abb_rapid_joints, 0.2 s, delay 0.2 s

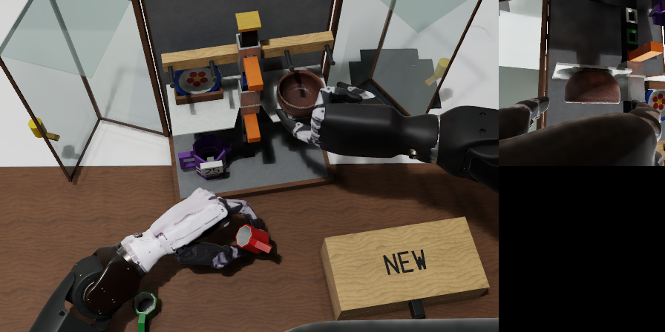R joints -73 -44 77 13 -98 -2 -35, 539 -29 205, 79 36 -50, -42 91 -1, 80, tips -25 74 167, -26 170 168, -36 102 114, -47 103 106, -63 105 95. L joints -21 27 -28 6 8 -23 -15, 399 57 71, -20 -87 -45, 72 -44 54, 30, tips 15 104 154, 13 160 153, 27 113 100, 43 111 100, 65 111 101. Camera 97 54 858, 46 0 -89, 1 -100 0
T_ROB_R: MoveAbsJ [-73.0,-43.9,76.6,13.1,-98.2,-1.8,-34.5], vmax, fine, tool0;
T_ROB_R: g_MoveTo 79.6;
T_ROB_R: Set_thumb [-25.4,74.0,166.6];
T_ROB_R: Set_index [-26.3,170.4,167.9];
T_ROB_R: Set_middle [-35.6,102.1,114.2];
T_ROB_R: Set_ring [-46.6,103.2,106.5];
T_ROB_R: Set_little [-62.8,104.8,94.8];
T_ROB_L: MoveAbsJ [-20.8,27.0,-27.7,6.1,8.2,-22.8,-14.6], vmax, fine, tool0;
T_ROB_L: g_MoveTo 30.1;
T_ROB_L: Set_thumb [15.0,104.3,154.1];
T_ROB_L: Set_index [12.9,159.8,152.7];
T_ROB_L: Set_middle [26.6,113.2,100.4];
T_ROB_L: Set_ring [43.0,110.9,99.8];
T_ROB_L: Set_little [65.5,110.7,101.4];

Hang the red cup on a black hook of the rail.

T_ROB_R: g_MoveTo 85.4;
T_ROB_R: Set_thumb [-25.5,74.1,166.6];
T_ROB_R: Set_index [-26.4,170.0,168.1];
T_ROB_L: MoveAbsJ [-18.7,27.2,-23.2,6.1,-7.7,-20.1,-14.5], vmax, fine, tool0;
T_ROB_L: g_MoveTo 15.1;
T_ROB_L: Set_thumb [15.0,104.2,154.1];
T_ROB_L: Set_middle [26.6,113.2,100.3];
